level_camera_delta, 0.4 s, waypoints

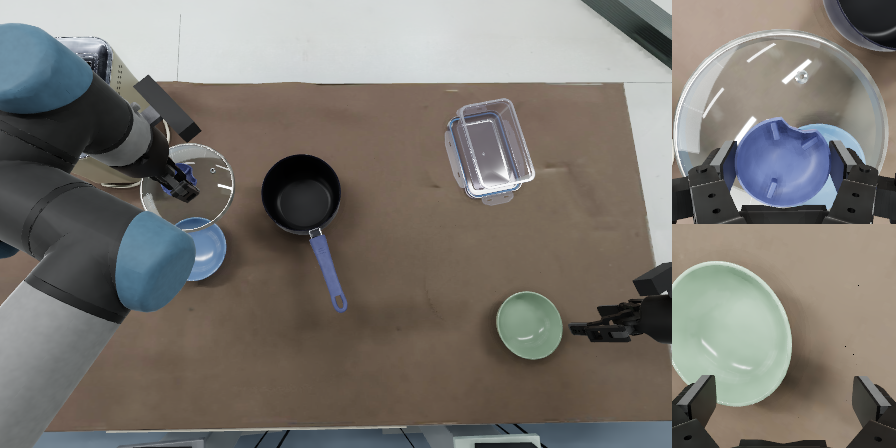R 496 648 -69, -29 95 -11, 90 31 32, 85. L -257 538 174, 0 100 -1, 70 0 -72, 57. Camera 757, 2 98 18, 100 -2 0

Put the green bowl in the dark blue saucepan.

R493531503500500500458 L500500500500500500460
